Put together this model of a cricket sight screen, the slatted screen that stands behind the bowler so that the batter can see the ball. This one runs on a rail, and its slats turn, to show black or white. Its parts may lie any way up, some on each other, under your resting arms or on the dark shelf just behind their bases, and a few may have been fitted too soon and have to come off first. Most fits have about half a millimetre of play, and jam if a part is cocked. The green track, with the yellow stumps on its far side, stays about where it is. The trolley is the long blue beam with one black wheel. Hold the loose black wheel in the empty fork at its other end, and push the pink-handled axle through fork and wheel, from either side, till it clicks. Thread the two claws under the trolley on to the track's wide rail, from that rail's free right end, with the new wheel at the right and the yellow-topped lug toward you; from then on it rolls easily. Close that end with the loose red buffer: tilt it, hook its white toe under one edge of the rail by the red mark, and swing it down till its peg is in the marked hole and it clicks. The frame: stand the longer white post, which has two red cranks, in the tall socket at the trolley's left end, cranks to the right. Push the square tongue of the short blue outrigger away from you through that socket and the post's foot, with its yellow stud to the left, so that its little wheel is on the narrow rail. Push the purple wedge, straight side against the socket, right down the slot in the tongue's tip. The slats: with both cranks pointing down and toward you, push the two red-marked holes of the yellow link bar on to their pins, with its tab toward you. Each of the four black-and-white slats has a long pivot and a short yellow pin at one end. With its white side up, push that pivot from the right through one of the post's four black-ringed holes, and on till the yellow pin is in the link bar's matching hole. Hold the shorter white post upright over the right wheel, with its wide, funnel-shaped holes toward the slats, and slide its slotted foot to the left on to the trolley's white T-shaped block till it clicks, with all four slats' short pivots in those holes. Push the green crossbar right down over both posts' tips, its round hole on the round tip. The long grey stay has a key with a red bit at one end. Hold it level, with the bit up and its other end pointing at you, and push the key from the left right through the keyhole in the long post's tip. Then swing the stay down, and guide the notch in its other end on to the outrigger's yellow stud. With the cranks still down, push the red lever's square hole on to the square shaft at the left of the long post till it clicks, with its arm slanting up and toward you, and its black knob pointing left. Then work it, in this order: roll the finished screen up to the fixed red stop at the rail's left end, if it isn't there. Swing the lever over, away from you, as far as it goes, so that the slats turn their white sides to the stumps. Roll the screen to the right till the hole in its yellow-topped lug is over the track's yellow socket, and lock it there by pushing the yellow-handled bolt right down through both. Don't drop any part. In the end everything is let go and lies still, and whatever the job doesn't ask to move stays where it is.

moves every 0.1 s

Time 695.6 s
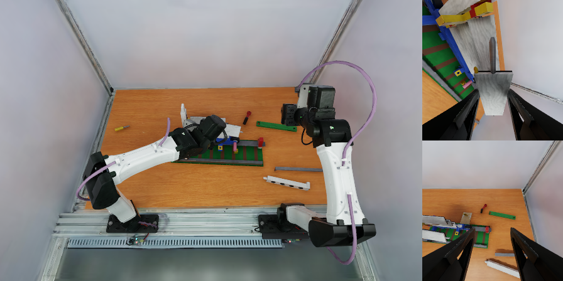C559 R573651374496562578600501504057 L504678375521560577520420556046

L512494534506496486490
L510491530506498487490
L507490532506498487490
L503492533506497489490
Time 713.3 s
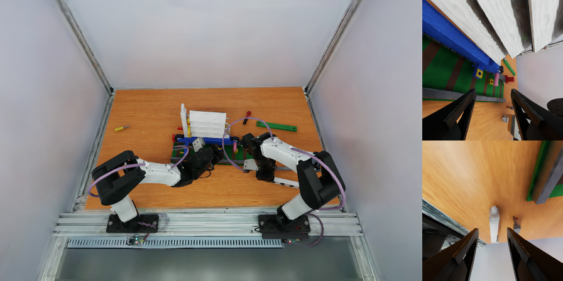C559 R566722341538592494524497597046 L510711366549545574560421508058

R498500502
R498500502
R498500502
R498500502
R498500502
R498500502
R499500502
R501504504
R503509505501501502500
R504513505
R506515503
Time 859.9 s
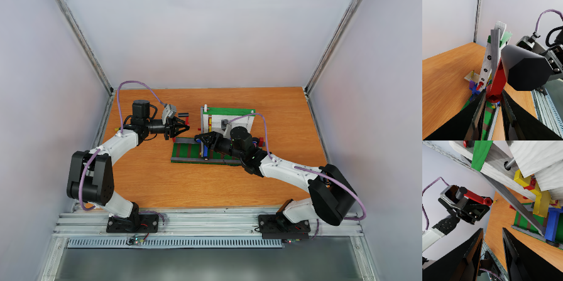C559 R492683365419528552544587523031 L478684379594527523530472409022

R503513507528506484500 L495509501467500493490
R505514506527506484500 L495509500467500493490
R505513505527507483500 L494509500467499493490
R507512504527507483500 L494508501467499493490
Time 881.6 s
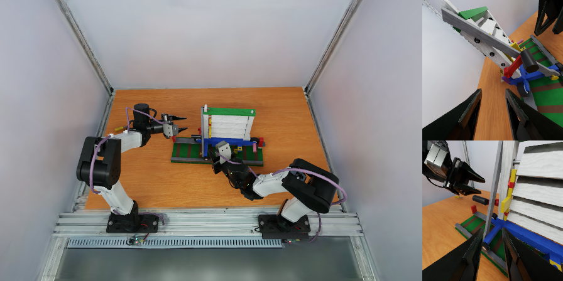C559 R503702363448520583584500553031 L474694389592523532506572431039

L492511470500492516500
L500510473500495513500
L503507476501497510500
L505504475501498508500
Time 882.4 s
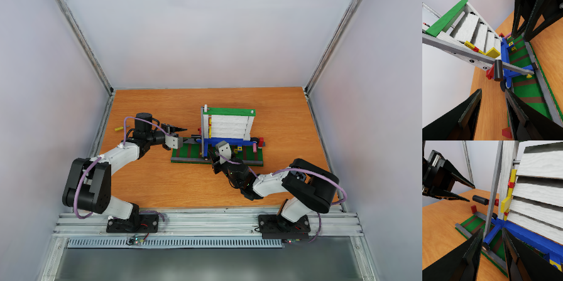C559 R503702363448520583584500553031 L475697377584538538499572430039

L506497489503502501500
L508493489504502501500
L508491489504502500500
L507492489503502500500
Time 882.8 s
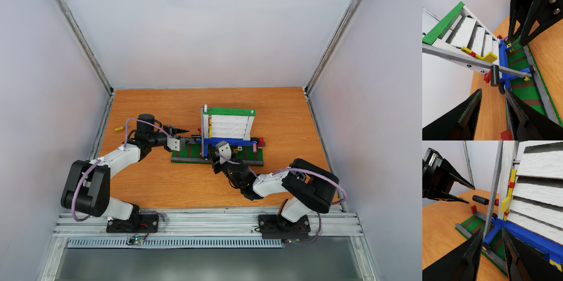C559 R503702363448520583584500553031 L477696375584539537497573431039

L504494492
L502496494
L501497495
L500496496
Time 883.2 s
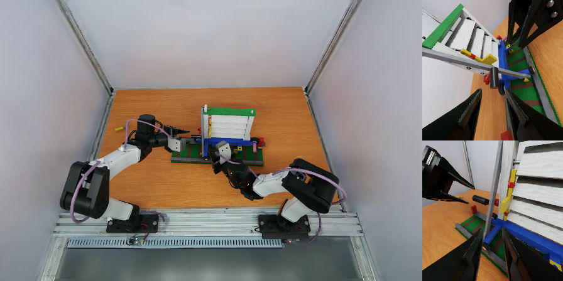C559 R503702363448520583584500553031 L478696375584539537497573432039

L501496495
L501496495
L501496496
L501496497
L501498499
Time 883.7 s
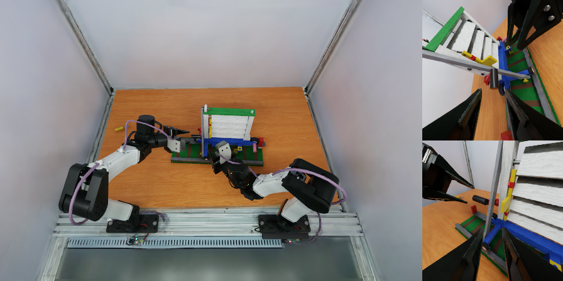C559 R503702363448520583584500553031 L478695374584538538497574432039

hold
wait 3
L505500503502499499494
L508500506504498499494
L512503507503497499495
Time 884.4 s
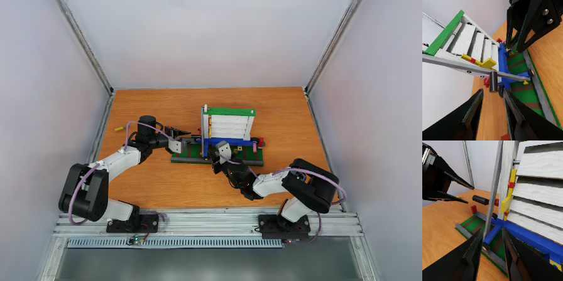C559 R503702363448520583584500553031 L480695373585537537497575433034

L511505509503496500500
L507507510502496501500
L504507510501496501500
L504506511501496501500
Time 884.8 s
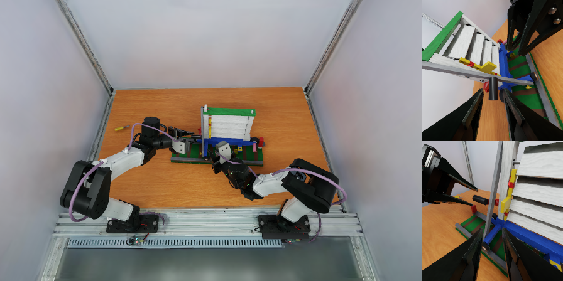C559 R503702363448520583584500553031 L483696373585536538497576435034

L504506511500496501500
L506507510
L505506510500497501500
L506505510
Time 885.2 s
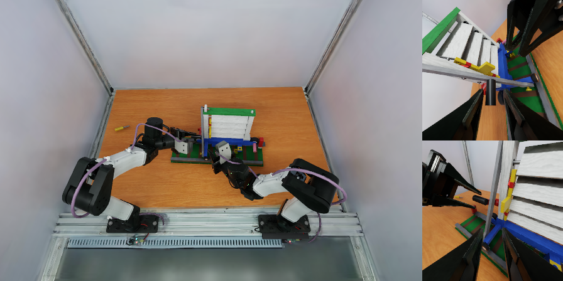C559 R503702363448520583584500553031 L485698374585537538497575434034

L503503510
L502501510
L500499509
L500498509
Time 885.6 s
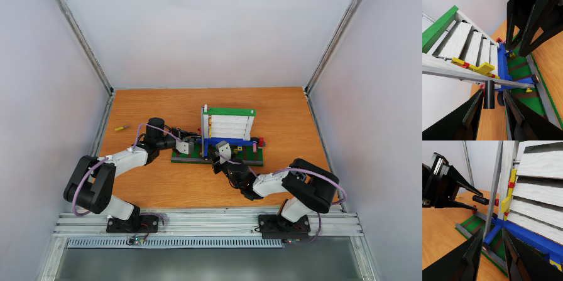C559 R503702363448520583584500553031 L485699374585537538497575433034

L500499508
L499499508
L500499508
L500498506
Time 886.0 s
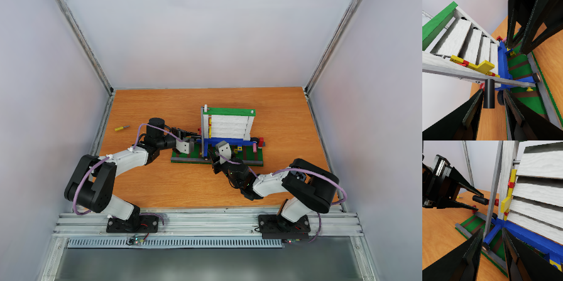C559 R503702363448520583584500553031 L485700375584538539498575433034

L500496505
L501494504
L501494503
L501496502
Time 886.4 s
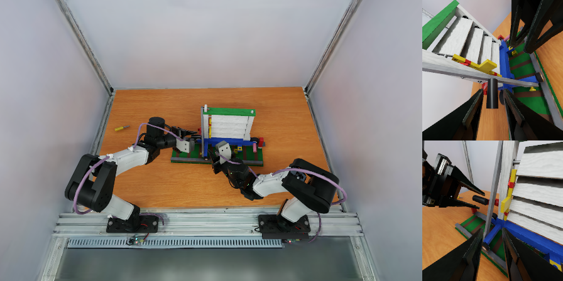C559 R503702363448520583584500553031 L485699376584537541498575434034

hold
hold
L500500499500501500495
L500500499500501500495
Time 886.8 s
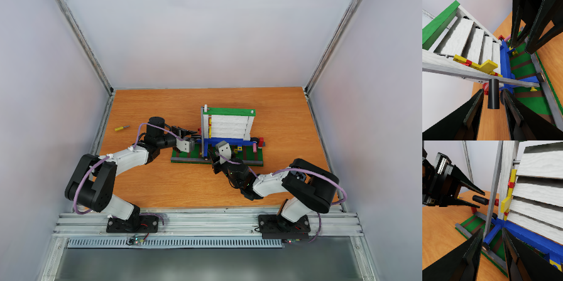C559 R503702363448520583584500553031 L485698376584537541498576435031

L500500499500501500495
L500500499500501500495
L500500499500501500495
L500500499500501500495
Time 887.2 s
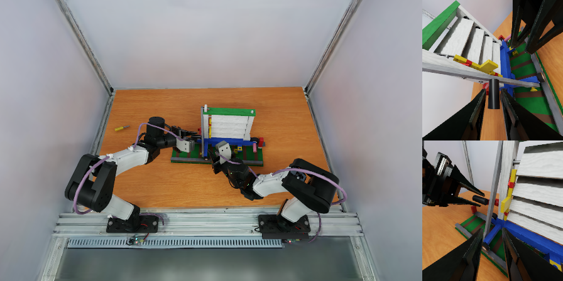C559 R503702363448520583584500553031 L485698376584537541498576435025

L500500499500501500495
L500501499499501500495
L500501499499501500495
L500501499499501500495
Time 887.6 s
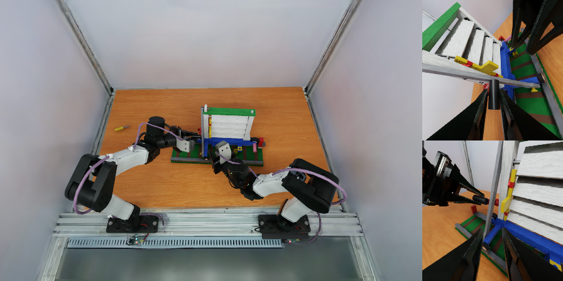C559 R503702363448520583584500553031 L486698376584536540498576435018

L500502499499500500495
L500502499499500500495
L500502499500500500495
L499502500500500500495
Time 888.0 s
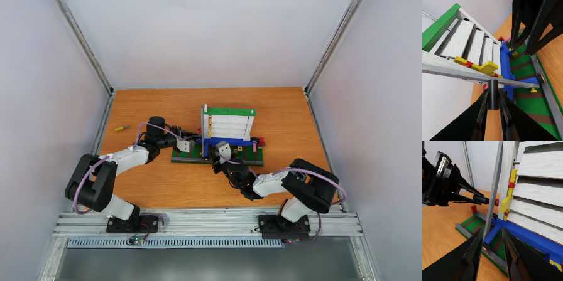C559 R503702363448520583584500553031 L486698376584537540498576434016

L499502499500500500495
L499502499500500500508
hold
hold
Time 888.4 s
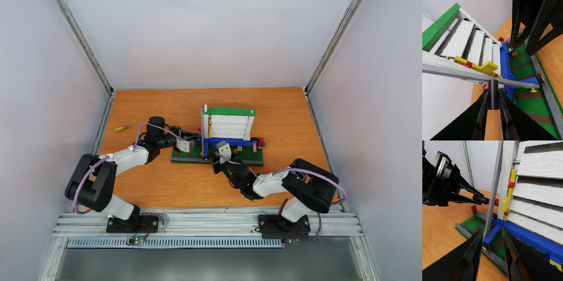C559 R503702363448520583584500553031 L486698376584537540498575434016

hold
hold
L500502499
hold
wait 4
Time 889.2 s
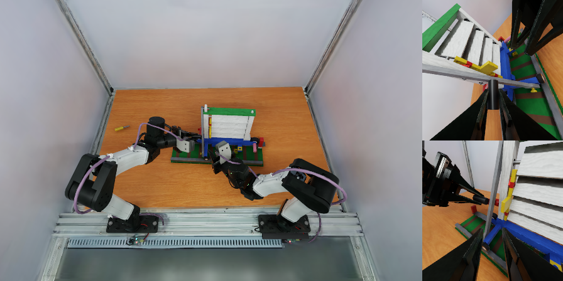C559 R503702363448520583584500553031 L486698376584536540498576435016

L491502498499501501500
L482503497
L475503497
L470503498
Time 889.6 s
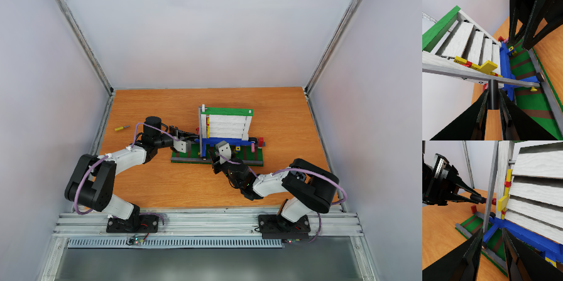C559 R503702363448520583584500553031 L482698376585535539498577436016

L469503497497500502500
L470503497497501502500
L470503497497500502500
L471502498497500502500
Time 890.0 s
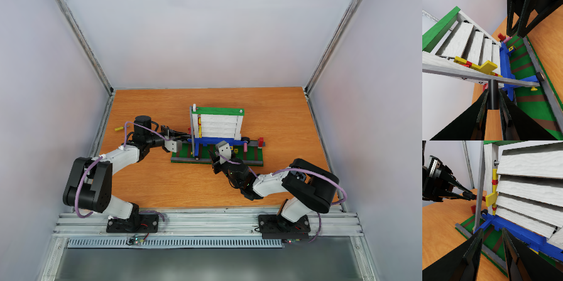C559 R503702363448520583584500553031 L473698377585535539497577436016

L479502497497499502500
L481502498497499502500
L483501499496498502500
L483501500496498501500
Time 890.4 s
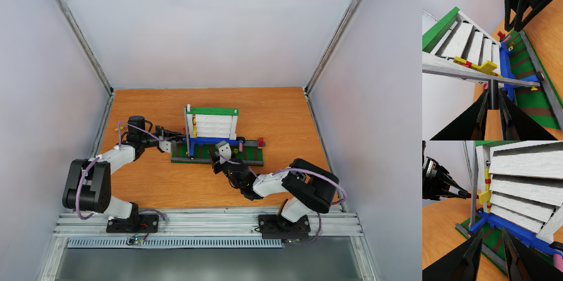C559 R503702363448520583584500553031 L468698377585535539497578437016

L486500500495498501500
L489500500496498501500
L490500500496498502500
L489500500495498502500
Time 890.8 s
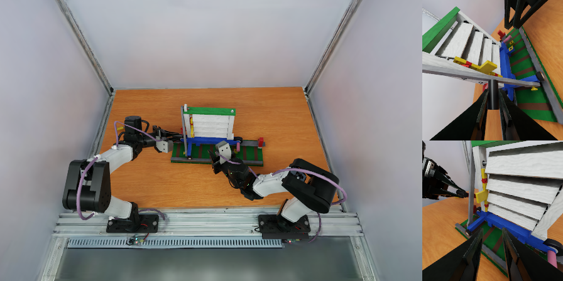C559 R503702363448520583584500553031 L465698377585534539497578437016

L488500500495498502500
L487500501495498501500
L487500502496497501500
L490500502496497501500
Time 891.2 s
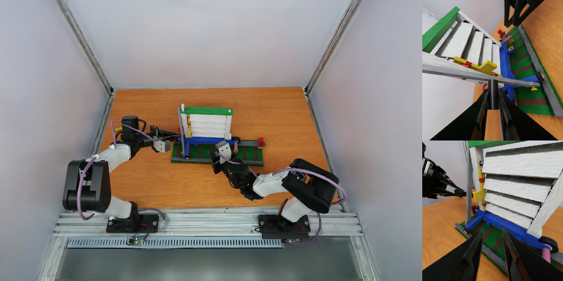C559 R503702363448520583584500553031 L463698377585535539497578437016

L493500501496498501500
L495500501496498502500
L496500501496498502500
L496500502495498501500
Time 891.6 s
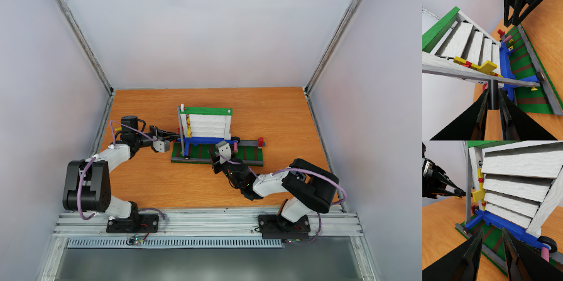C559 R503702363448520583584500553031 L462698377585535539497578437016

L495500502495497501500
L496500502496497501500
L496501502497498501500
L497501501498498501500
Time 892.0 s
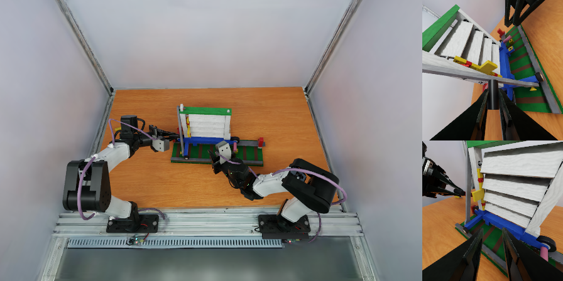C559 R503702363448520583584500553031 L462698377585536538497576435016

L498501501
L498501501
L498501501
L498501501
hold
L499500500496499501500
L499499499493499501500
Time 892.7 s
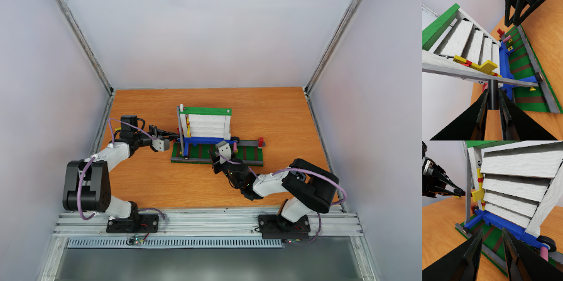C559 R503702363448520583584500553031 L462698377585537538497575434016

L499496501491499501500
L499494502491500500500
L500494503491500500500
L501493504491501499500
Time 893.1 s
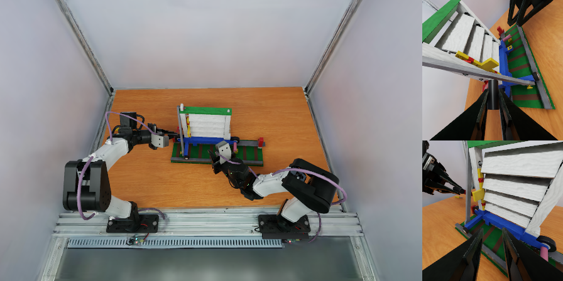C559 R503702363448520583584500553031 L461697378583542537497569428016

L503492505492502499500
L503491507493502498500
L503491508493502498500
L503490509494502498500
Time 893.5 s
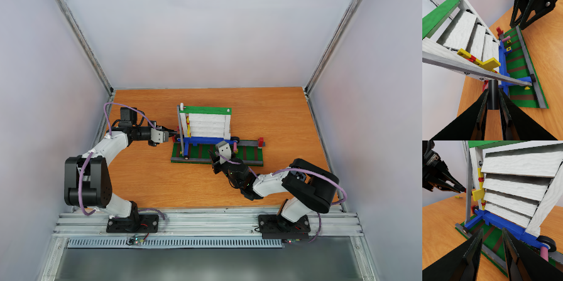C559 R503702363448520583584500553031 L461696379583546532497560420016

L503489510494502498500
L503488511495502498500
L503488512495502498500
L504488513495502498500
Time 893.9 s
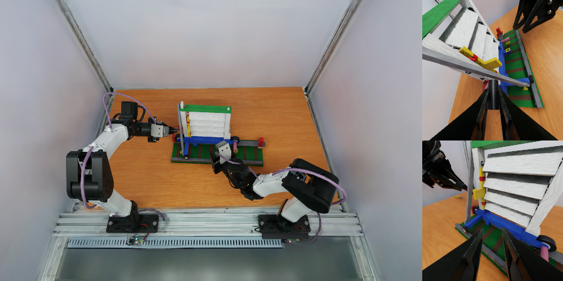C559 R503702363448520583584500553031 L461694381582550527497552414016

L504488514496502498500
L506488515496503498500
L506488517497503498500
L506488519498503498500
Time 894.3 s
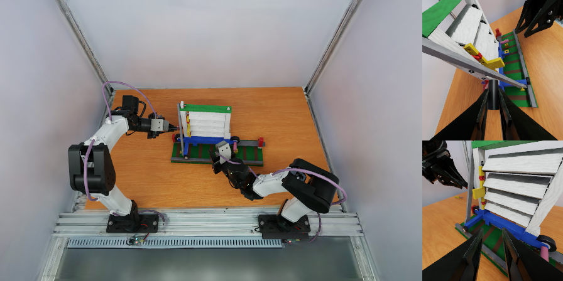C559 R503702363448520583584500553031 L460693382582552522497542409016

L506489520499503498500
L506490522500503498500
L506491524500503498500
L506492526501503498500
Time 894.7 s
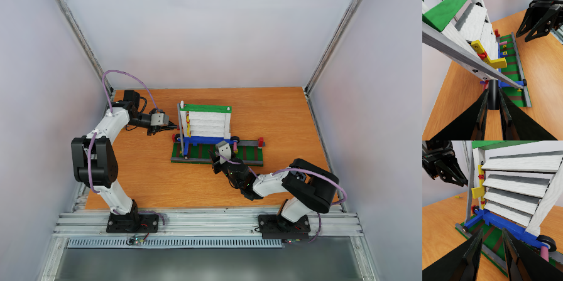C559 R503702363448520583584500553031 L461692384582555514497529404016

L506494528502503498500
L506495529502503498500
L506497531503503498500
L506499533504503498500
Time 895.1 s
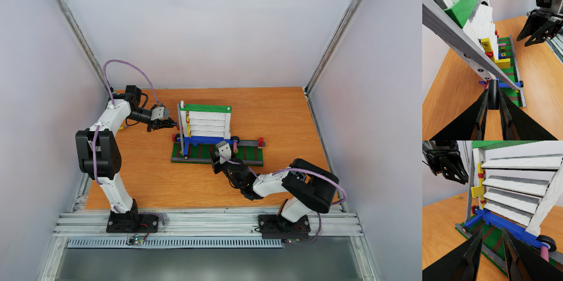C559 R503702363448520583584500553031 L461691386582556508497518402016

L506502533504503498500
L506505534504503499500
L506508534504503499500
L506511533504503499500
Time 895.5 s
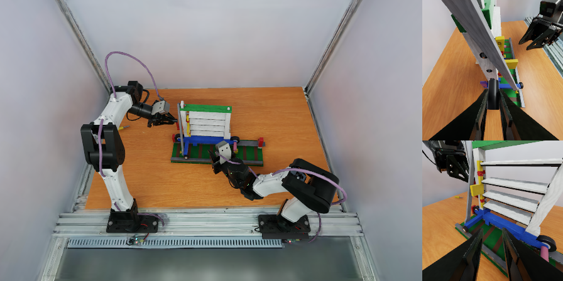C559 R503702363448520583584500553031 L461690390583556502497508400017

L506514532504503499500
L506517531503503500500
L505518529503503500500
L505519524501503500500
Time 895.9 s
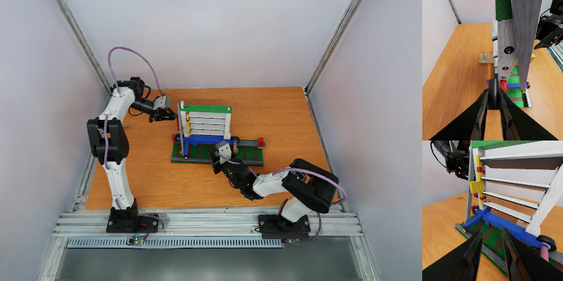C559 R503702363448520583584500553031 L461692398583556500497504400016

L506516516499503500500
L506514511498503499500
L506515510498503499500
L506516510498503499500
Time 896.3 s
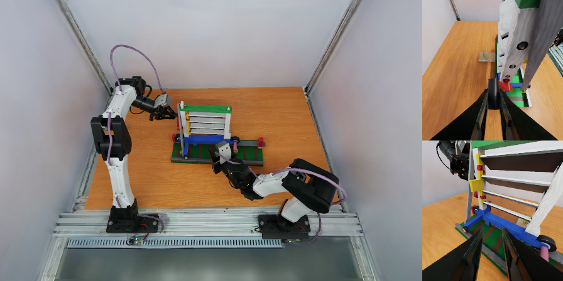C559 R503702363448520583584500553031 L461693400582557497497499400016

L506517511499503499500
L507518512500503499500
L507518512501503499500
L506517511503503499500
